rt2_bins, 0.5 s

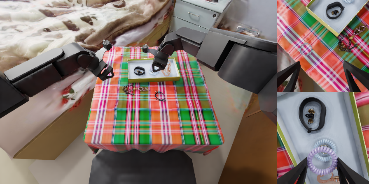R 681 -71 51, 6 25 -97, 96 -26 -1, 53. L 594 175 123, 34 -32 -88, -70 -71 -1, 82. Base. Camera 217 25 570, 50 0 -86, 0 -100 0

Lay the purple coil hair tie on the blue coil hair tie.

0 131 129 119 128 127 128 132 128 128 128 128 128 128 47 128 128 128
